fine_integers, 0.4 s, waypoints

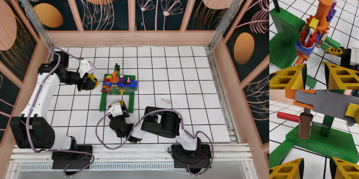R 250 83 79, 97 20 -12, 22 -96 19, 34. L 288 174 241, 20 -76 -62, -88 -41 22, 24. Camera -167 -5 967, 49 -1 -87, -1 -100 1
25026,8310,7877,-23076,-4632,-20768,3428,28803,17400,24064,20668,-11645,8056,2351

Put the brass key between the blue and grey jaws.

24383,6501,9126,-23436,-6514,-19923,3536,30074,13185,29505,23102,-9943,10254,2307
